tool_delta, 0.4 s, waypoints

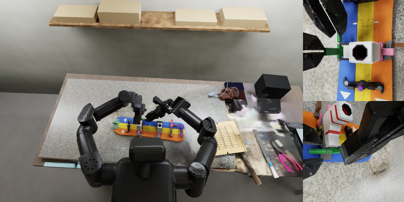R -36 1279 639, -75 65 -11, 8 26 96, 27. L -84 1238 663, 2 98 22, -100 0 9, 4. Camera 1344, 0 85 53, 100 0 0

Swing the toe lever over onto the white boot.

R500499487500499500509 L509501496500498499501
